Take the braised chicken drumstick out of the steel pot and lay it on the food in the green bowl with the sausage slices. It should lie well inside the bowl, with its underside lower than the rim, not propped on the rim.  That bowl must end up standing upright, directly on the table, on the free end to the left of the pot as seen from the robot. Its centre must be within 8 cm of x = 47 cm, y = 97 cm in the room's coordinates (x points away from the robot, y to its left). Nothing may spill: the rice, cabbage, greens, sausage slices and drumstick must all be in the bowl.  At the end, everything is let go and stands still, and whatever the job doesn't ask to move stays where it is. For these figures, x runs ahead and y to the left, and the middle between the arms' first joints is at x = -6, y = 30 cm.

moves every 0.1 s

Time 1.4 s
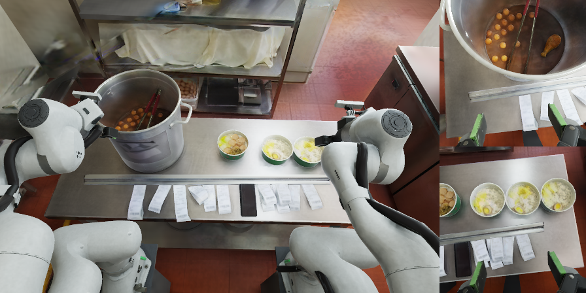C555 R600681385502589546600498501087e585636236 L397679389499588548600501500088e415634240

L506501507499504500489
L511501514498508499489
L519501525497513498490
L521501529497515498500
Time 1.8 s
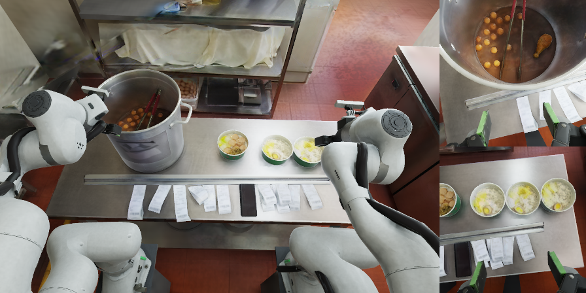C555 R600681385502589546600498501087e585636236 L402680396506589545599500486076e409628247

L523501530497515498500
L522501528497515499500
L521501528496516499500
L522501529496516498500
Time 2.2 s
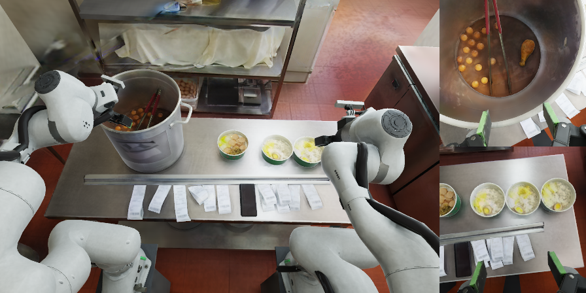C555 R600681385502589546600498501087e585636236 L411681407517591538593498464076e402618263

L521501529496515498500
L522501529497515498500
L522501528496516498500
L522502528496516498500
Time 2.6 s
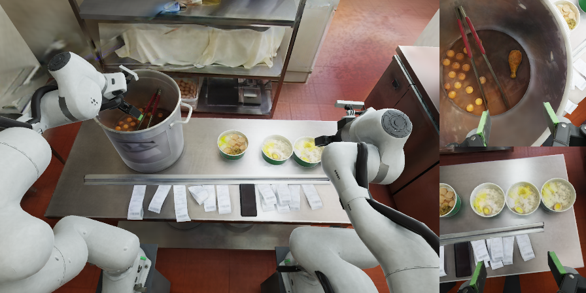C555 R600681385502589546600498501087e585636236 L420682419526592528583493444076e399611281

L521504528496516499500
L522505527496516499500
L521509527496517498500
L521510527496518498500
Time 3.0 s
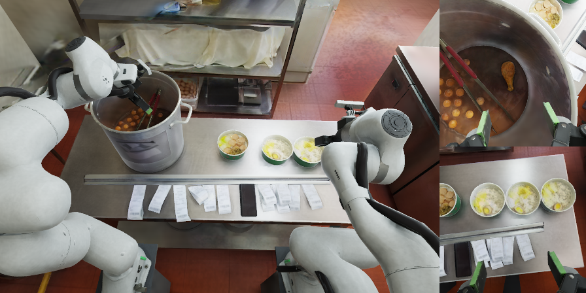C555 R600681385502589546600498501087e585636236 L428685430533593516567489426076e402608300

L520515525496517498500
L520517523496517498500
L517522519496517498500
L515526516496516499500
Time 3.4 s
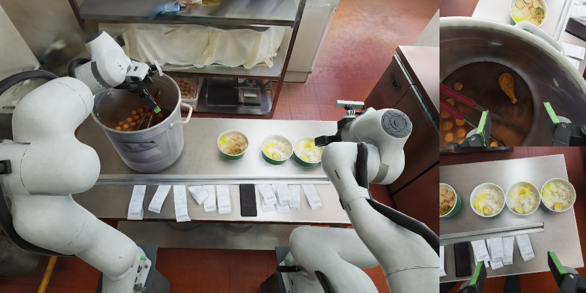C555 R600681385502589546600498501087e585636236 L435694438537593502546483413076e410610319

L512529511497514499500
L510531507497512498500
L506533502497510498500
L503533501498509499500
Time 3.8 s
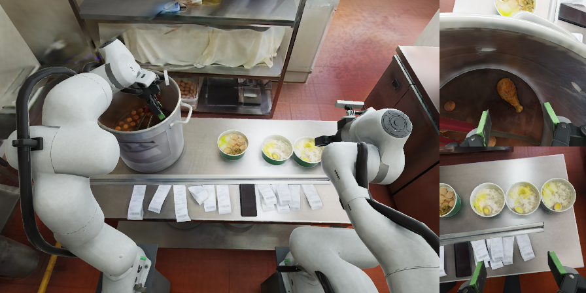C555 R600681385502589546600498501087e585636236 L439708440538592491530479407076e416613331

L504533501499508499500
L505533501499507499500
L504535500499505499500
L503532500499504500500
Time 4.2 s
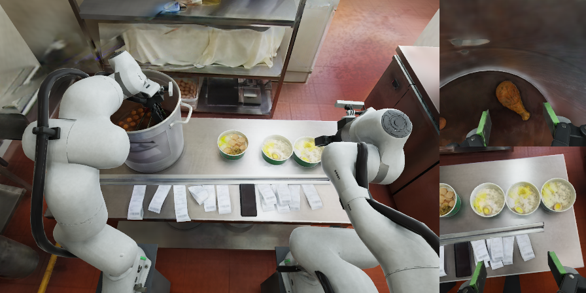C555 R600681385502589546600498501087e585636236 L440722440537592486521477405076e419617337

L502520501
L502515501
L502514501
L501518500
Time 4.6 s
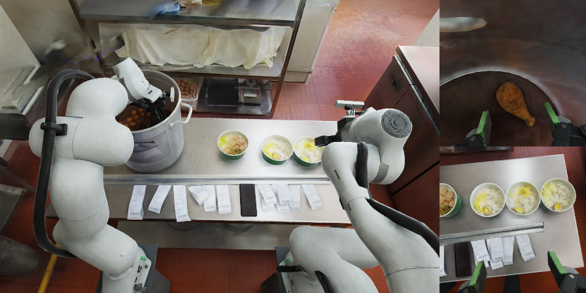C555 R600681385502589546600498501087e585636236 L440728440537592485520476405076e420618340

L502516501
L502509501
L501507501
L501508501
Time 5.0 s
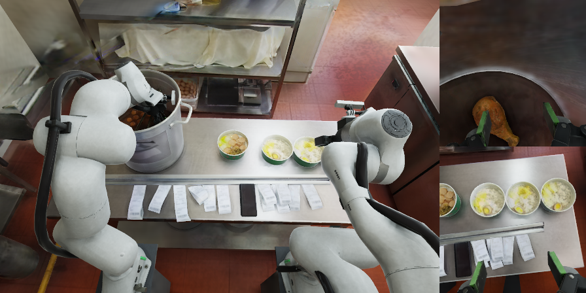C555 R600681385502589546600498501087e585636236 L441733440537592485520476405076e421620342

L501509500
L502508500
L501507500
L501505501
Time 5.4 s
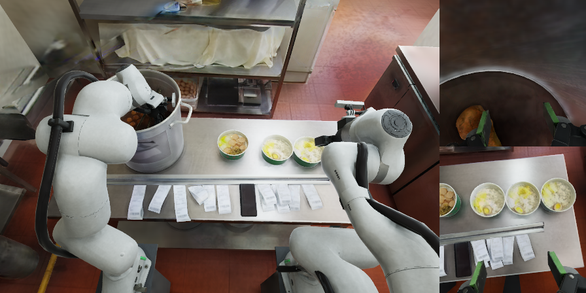C555 R600681385502589546600498501087e585636236 L441736440537592485520476405076e421620343

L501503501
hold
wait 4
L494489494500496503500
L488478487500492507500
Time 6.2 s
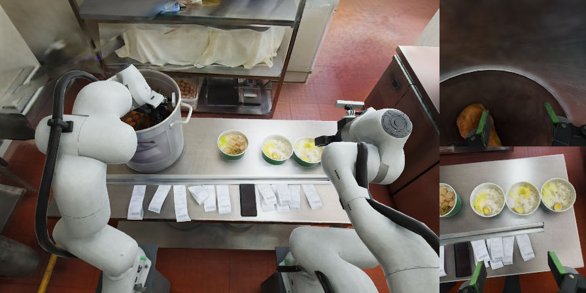C555 R600681385502589546600498501087e585636236 L440734439535592486524477406076e421619341

L482469481501488510500
L482470482501486511500
L484479490501484511500
L487483496500484511500
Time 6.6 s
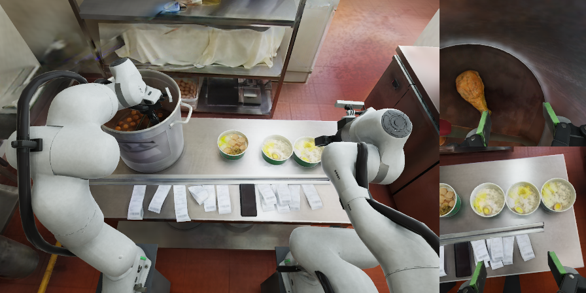C555 R600681385502589546600498501087e585636236 L433723434524597493547483413076e416613328

L491489500500483508500
L492493500499483506500
L495498500497476504500
L498500499494469503500
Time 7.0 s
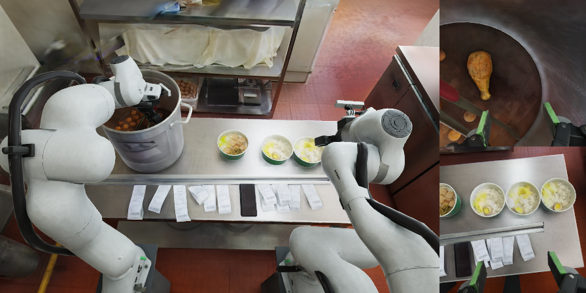C555 R600681385502589546600498501087e585636236 L431720435518598496569484430076e415611325

L501500499492460502500
L500500499491453502500
L500500499491449503500
L501500499490447503500
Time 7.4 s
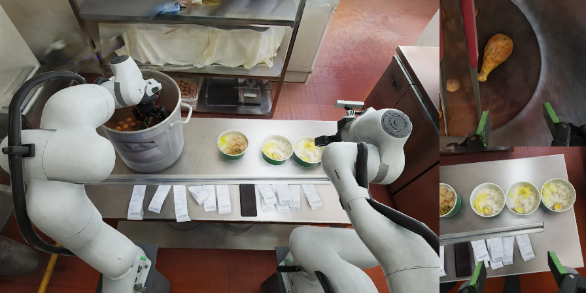C555 R600681385502589546600498501087e585636236 L431720435519598496598481500076e415611325

L500500499490449503500
L499500499494468502500
L499500499494467502500
L500500499492455502500
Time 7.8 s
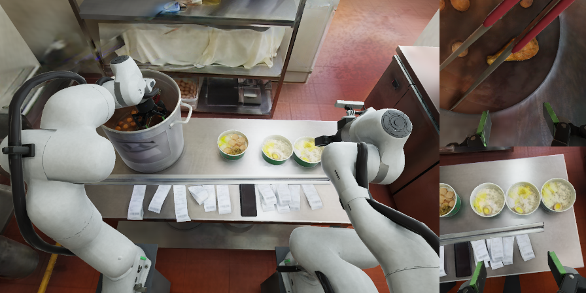C555 R600681385502589546600498501087e585636236 L431720435519598496580487558076e415611325

L500500498491452503500
L501499498492460503500
L500499498493466502500
L503503503496475503500
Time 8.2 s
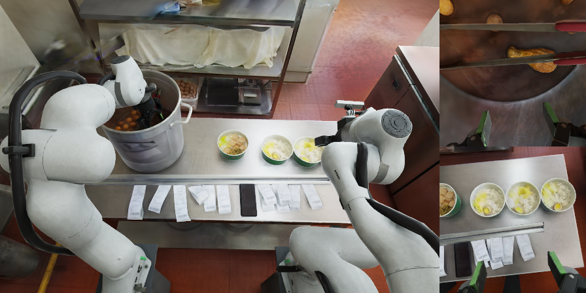C555 R600681385502589546600498501087e585636236 L431720435518598496536497593076e415612326

L506507507497481505500
L511514516498483509500
L512518521498484511500
L508520524499486511500
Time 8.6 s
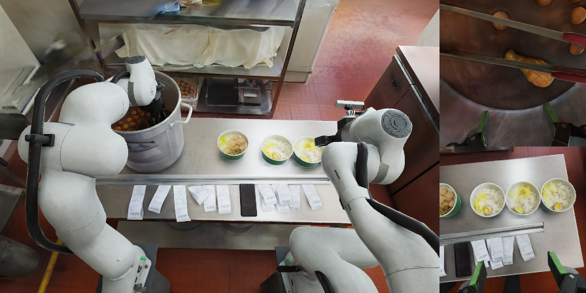C555 R600681385502589546600498501087e585636236 L434725440509600496514502599076e420614331

L504518522500487510500
L500511515501492507500
L499508512500493505500
L497508511500492504500
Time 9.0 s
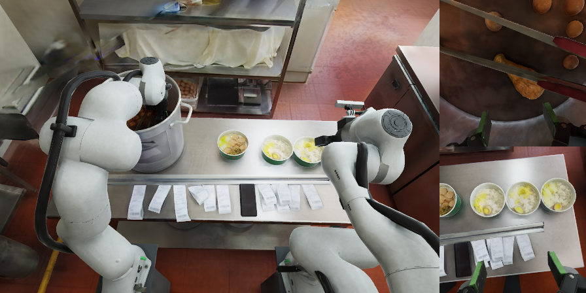C555 R600681385502589546600498501087e585636236 L435732448499600497498503600076e426619339

L496510512500493505500
L499508509500495505500
L499502505501497503500
L497501504500498502500
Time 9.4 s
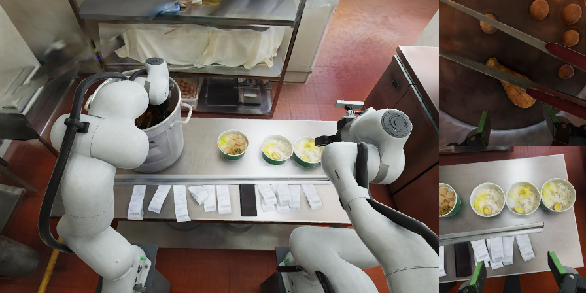C555 R600681385502589546600498501087e585636236 L435735451494600497492503600076e429622343

L496503504500498502500
L497505506500497503500
L498505506501497503500
L498504506501497503500
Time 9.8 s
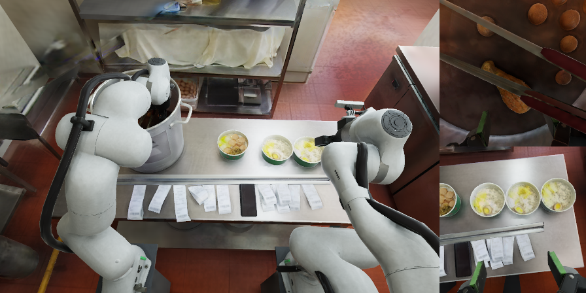C555 R600681385502589546600498501087e585636236 L434737453492600497488502599076e430623345

L498502503
L498500501
hold
hold
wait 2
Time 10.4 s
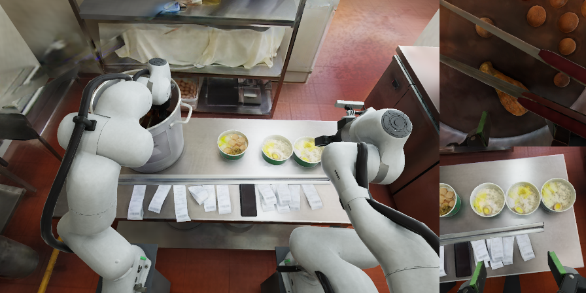C555 R600681385502589546600498501087e585636236 L434737454491600497487501599076e431624345

hold
hold
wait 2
L499508500501500501500
L499514500502500502500
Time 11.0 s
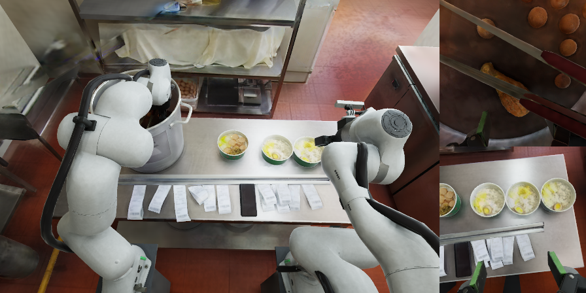C555 R600681385502589546600498501087e585636236 L433738453490599498487501599076e431624345

L499517501502500503500
L500513501502500503500
L499508502
L499507501502500501500
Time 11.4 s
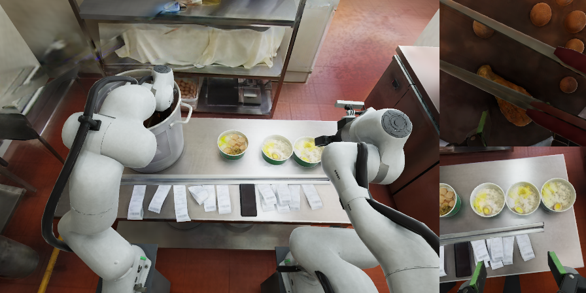C555 R600681385502589546600498501087e585636236 L433743453486599500487498599076e433625346

L498506501
L500507501
L500507501
L500508502
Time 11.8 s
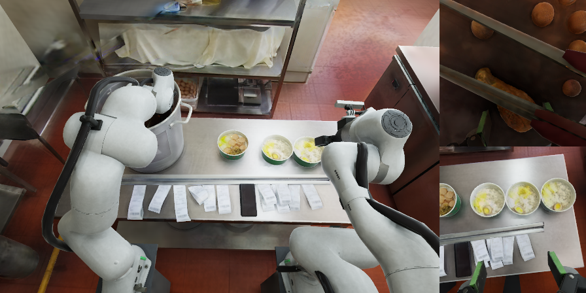C555 R600681385502589546600498501087e585636236 L433745453486599501487497599076e433625346

L501505502
L501502501
hold
hold
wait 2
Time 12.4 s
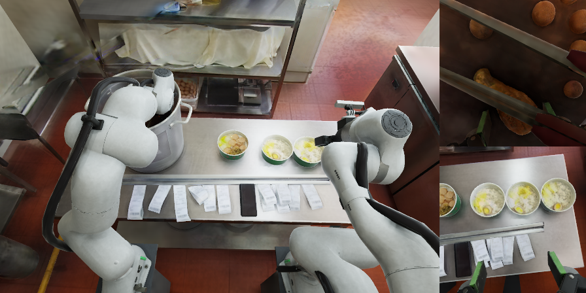C555 R600681385502589546600498501087e585636236 L433746453486599501487497599076e433626347

L501501501500500500460
L501501501500500500460
L500501501500500500460
L500500501500500500460
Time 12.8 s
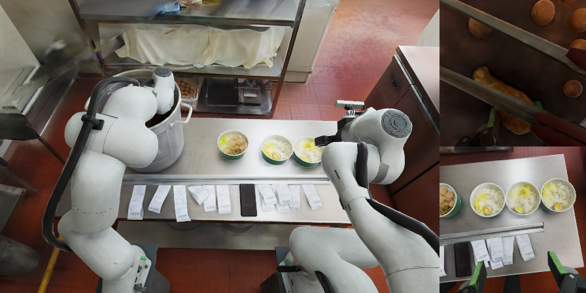C555 R600681385502589546600498501087e585636236 L433746453486599501487497599054e433626347

L500501500500500500460
L500501500500500500460
L500501500500500500460
L500501500500500500460
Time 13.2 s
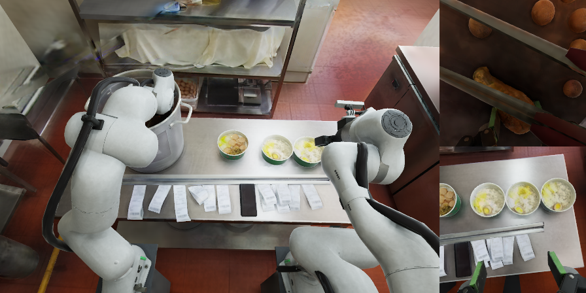C555 R600681385502589546600498501087e585636236 L433746453486599501487497599052e433625347

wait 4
L506491497499500495490
L513481495499500489490
L518472491499500485490
L517470489499500484490
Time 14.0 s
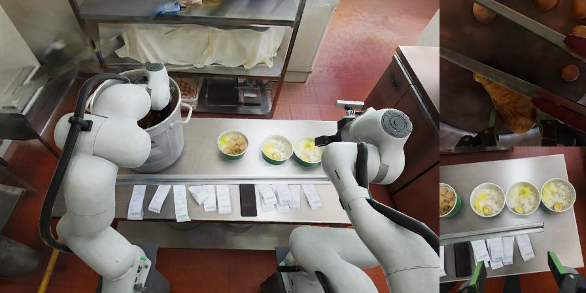C555 R600681385502589546600498501087e585636236 L438739452501600500486500599052e429622344

L517474487498500485490
L516475488498501485490
L513470488498501488490
L510467488498500490490
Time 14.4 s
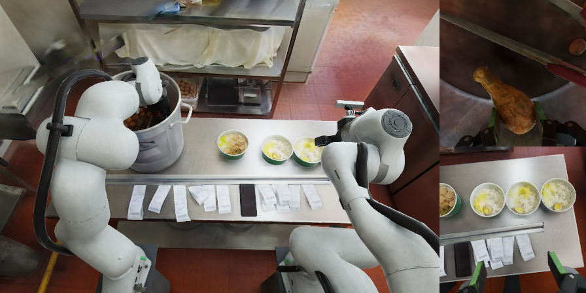C555 R600681385502589546600498501087e585636236 L444728448520598498487504599052e423618338

L506461489499500495490
L505457490
L502471493
L500489496
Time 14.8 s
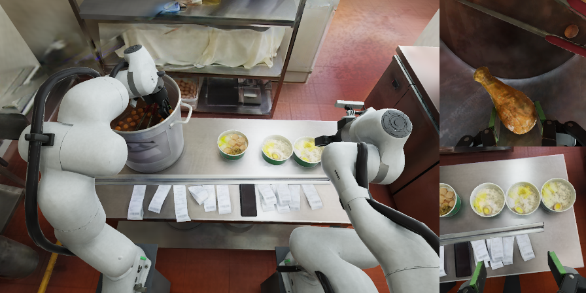C555 R600681385502589546600498501087e585636236 L446715445524597498487505599052e420614332

L499504500
hold
L500495499
L500495498
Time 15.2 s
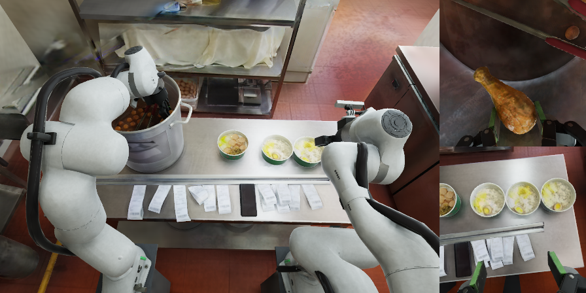C555 R600681385502589546600498501087e585636236 L446716445523597498487505599052e420615332

L500498498
hold
hold
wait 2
L497485500500506500490
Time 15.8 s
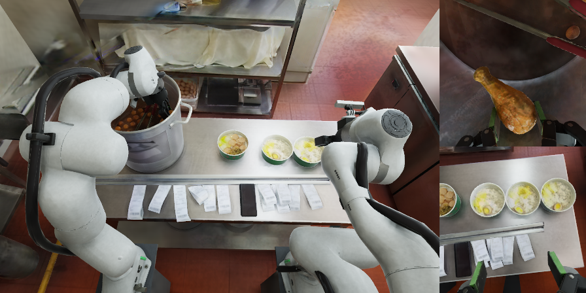C555 R600681385502589546600498501087e585636236 L446715445523597498489505599052e420614332

L494471500500511500490
L491453500500516499490
L490449500501519499490
L493453500501519499490
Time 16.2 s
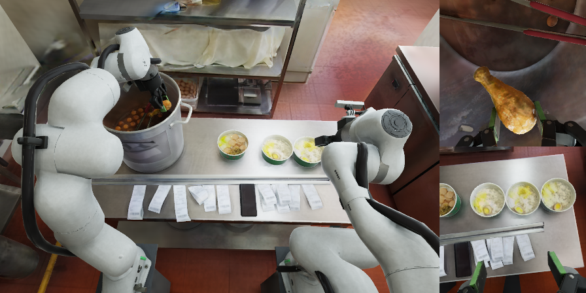C555 R600681385502589546600498501087e585636236 L442697445523597494512503599052e418613330

L496458500501519500490
L501466500501520500490
L503469501501519500490
L506475500500519499490
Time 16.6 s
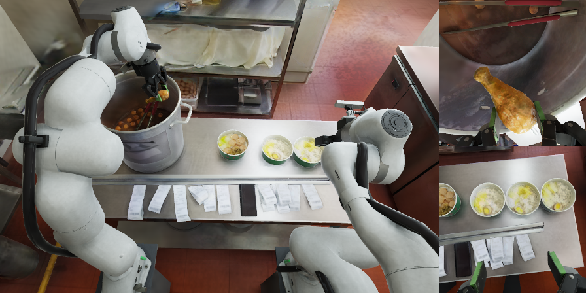C555 R600681385502589546600498501087e585636236 L443683444521597490540501592052e418614331

L508477500501519499490
L510481500501519500490
L512483500501519500490
L513487499501520500490
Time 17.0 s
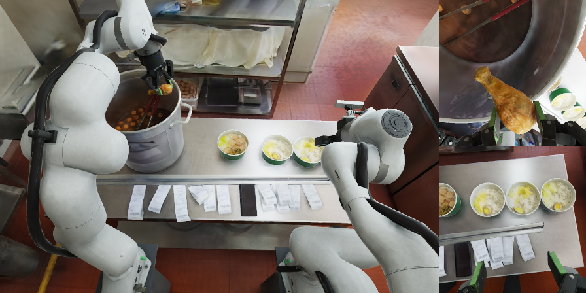C555 R600681385502589546600498501087e585636236 L447675444518597487564499577052e420615334

L514488500502520499490
L516490499502519500490
L517491499501519500490
L518494499501519500490
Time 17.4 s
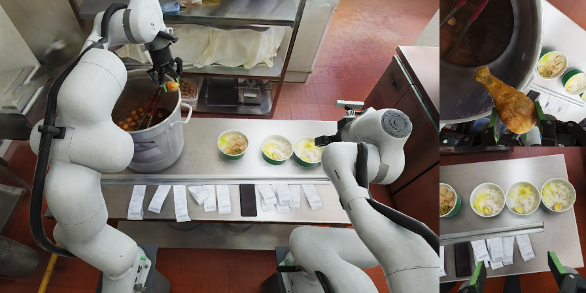C555 R600681385502589546600498501087e585636236 L454671443514598485583496555052e422617337

L518495499501519499490
L519496498502519500490
L520497498502519500490
L522499499502519500490
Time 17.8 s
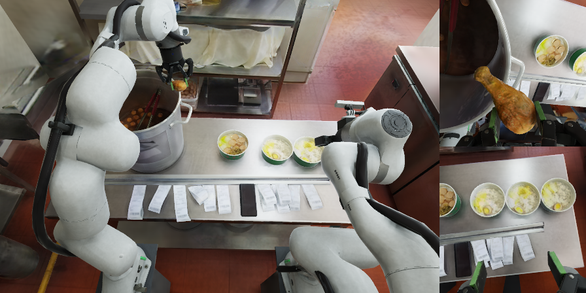C555 R600681385502589546600498501087e585636236 L463669442510598484595495529052e425619339

L521500499501519499490
L521501499502520500490
L522502498502519500490
L523503498502519500490
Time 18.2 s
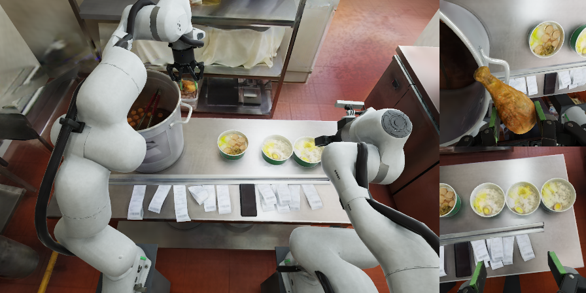C555 R600681385502589546600498501087e585636236 L471670441507599484600494504052e428621341

L522505500502519499490
L522507500502519500490
L522508499501519500490
L522510499501520500490
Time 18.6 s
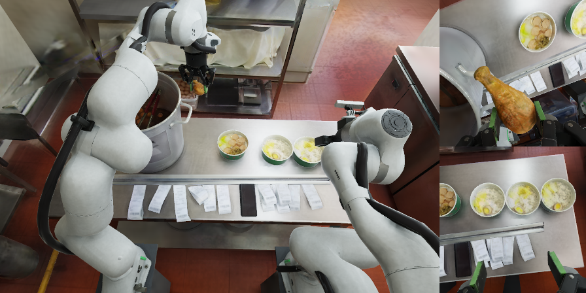C555 R600681385502589546600498501087e585636236 L482673441502599486596494472052e432623343

L520512500501519499490
L520515500502519499490
L520517499502519500490
L519521498501519500490
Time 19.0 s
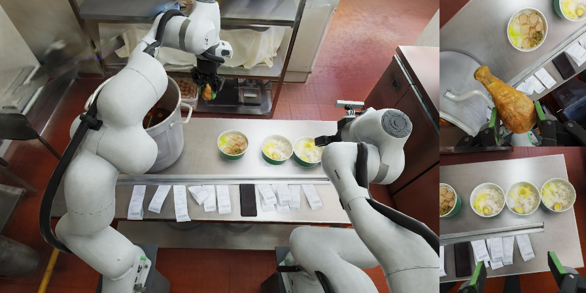C555 R600681385502589546600498501087e585636236 L490679440499599488584494446052e435625344

L519523499501519500490
L518526500501520500490
L518528499501520500490
L517531499501518500490
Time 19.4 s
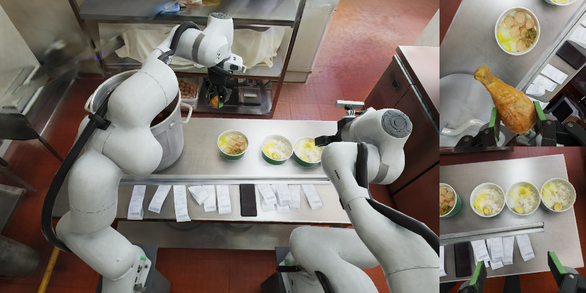C555 R600681385502589546600498501087e585636236 L498690440495599490565495424052e439626345

L514532501501517500490
L512533500501516500490
L512533500500515500490
L511533500500514500490
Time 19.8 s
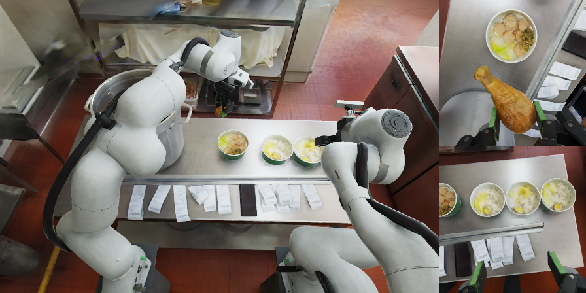C555 R600681385502589546600498501087e585636236 L503703440493599492546496411052e441628346

L510533500500514500490
L510534500501514500490
L510534500501514500490
L511534500500514500490
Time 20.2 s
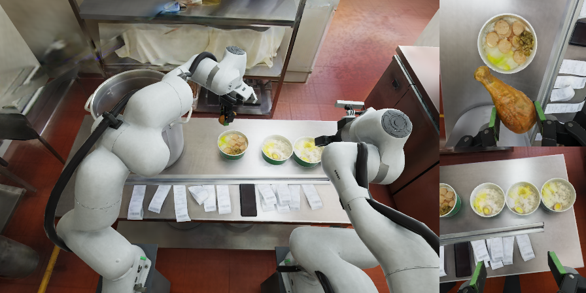C555 R600681385502589546600498501087e585636236 L507717439491599495526497404052e443631347

L511534500500514500490
L510534500500513500490
L509534500501512499490
L507534500500510499490
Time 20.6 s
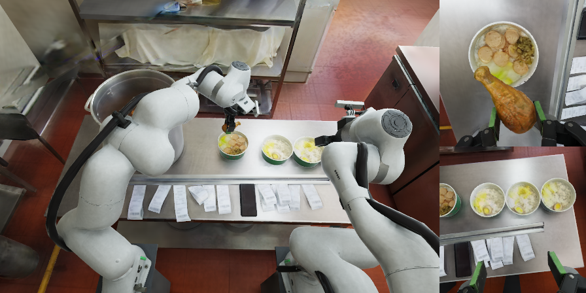C555 R600681385502589546600498501087e585636236 L511731439490599497508498400052e446634350

L506535500500509500490
L504521501500505500490
L504518501500503499490
L501516500500503500490
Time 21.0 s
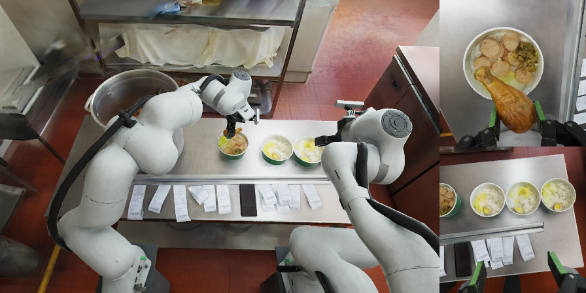C555 R600681385502589546600498501087e585636236 L513740439490599498500498400052e447637352

L501522499500503500490
L503516501
L502510501
L500508500
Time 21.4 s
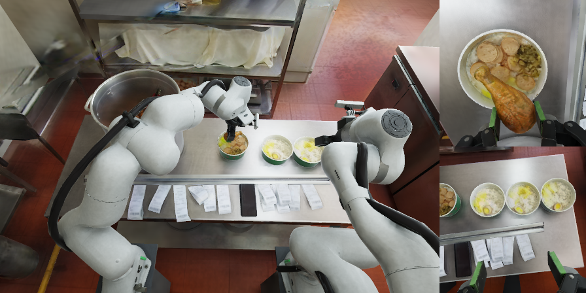C555 R600681385502589546600498501087e585636236 L513746439490599498498498400052e448639353

L500511500
L501511501500501500490
L501508501
L501507500
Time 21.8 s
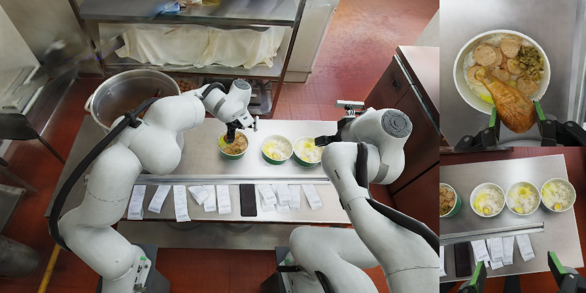C555 R600681385502589546600498501087e585636236 L513750439489599499498498400052e449640354

L501508500
L500508501
L500505501
hold
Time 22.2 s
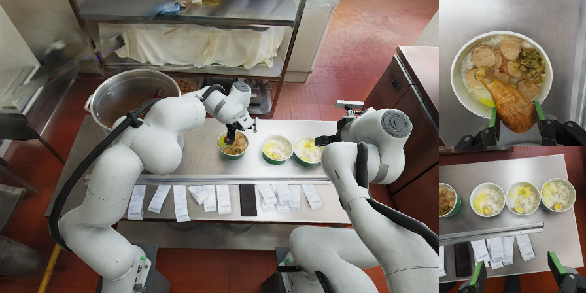C555 R600681385502589546600498501087e585636236 L513752439489599499497498400052e449641354

hold
hold
L501507500
L501513500500501499490
L502516501
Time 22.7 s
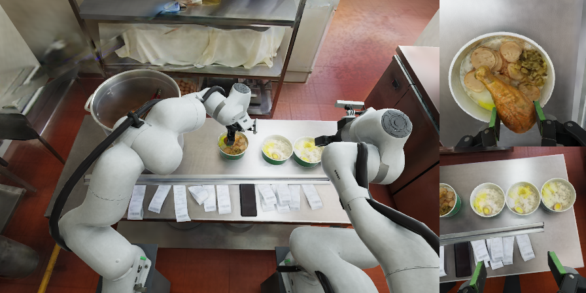C555 R600681385502589546600498501087e585636236 L514755439490599499497498400052e449642355

L501512501
L501507500
L501506500
L501508501501500499490
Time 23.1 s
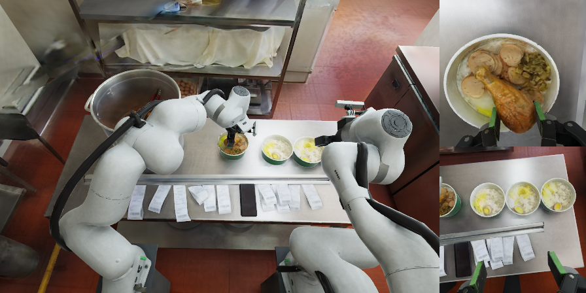C555 R600681385502589546600498501087e585636236 L514759439490600499497499400051e450644356

L501508501
L500508500
L500505499
L500505499
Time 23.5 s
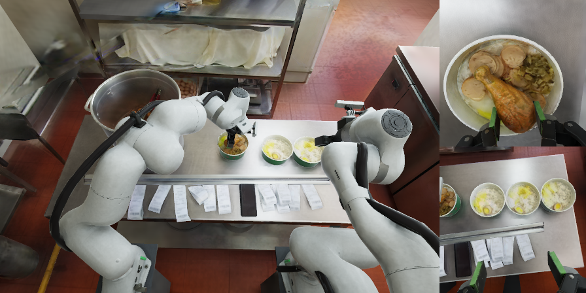C555 R600681385502589546600498501087e585636236 L514760440491600500497500400051e450644356

L500504499
L500504499
L500504499
L500504499
L500503499
hold
